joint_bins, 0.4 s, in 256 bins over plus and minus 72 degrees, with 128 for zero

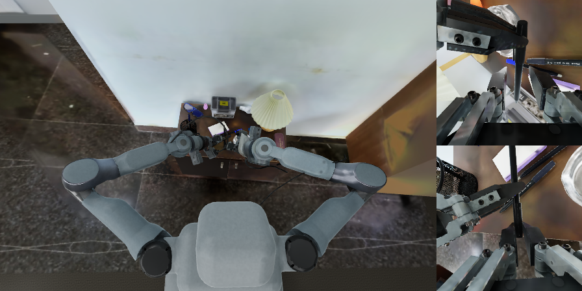R joints -151 -39 116 119 159 -8 51, 470 -12 85, 39 46 -80, -1 -86 -50, 11. L joints 135 41 -90 -111 17 -6 20, 513 -7 83, 40 -65 -65, 0 71 -71, 27. Camera 18 37 1114, 41 -1 -91, -1 -100 1

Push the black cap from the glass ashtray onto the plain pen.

128 128 128 128 128 128 128 0 124 121 128 124 128 124 130 71
